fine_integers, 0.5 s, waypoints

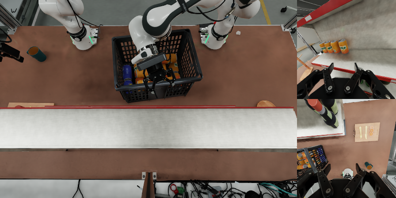R 489 -544 510, -12 4 -99, -7 -100 -3, 89. L 587 80 378, 84 38 -38, 31 -92 -23, 77. Camera 830 11 1019, -32 -1 -95, 0 100 -1
48942,-54435,51002,-31028,1025,1827,8860,58714,7972,37777,-23349,-1940,-14759,7709

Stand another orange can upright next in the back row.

48943,-54437,51007,-31028,1027,1826,8860,43438,1481,32959,-25073,7171,-6793,7693
